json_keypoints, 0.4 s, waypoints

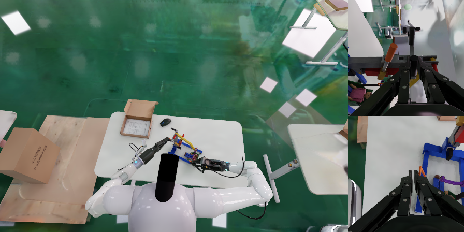R 316 -172 134, 22 81 -55, 97 -21 9, 4. L 456 11 239, 71 -70 -1, 0 -2 100, 13. Camera -116 -36 1495, 52 0 -85, 3 -100 1
{"right": {"points": [289.4, -269.0, 199.5, 304.5, -169.9, 132.5, 328.1, -174.9, 134.7]}, "left": {"points": [371.3, 96.0, 240.6, 456.5, 11.2, 255.4, 456.3, 11.7, 222.5]}}

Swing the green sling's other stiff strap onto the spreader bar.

{"right": {"points": [325.4, -284.4, 216.3, 341.1, -185.3, 149.5, 363.7, -190.0, 151.8]}, "left": {"points": [371.3, 96.0, 240.7, 456.6, 11.3, 251.4, 456.5, 11.7, 226.6]}}
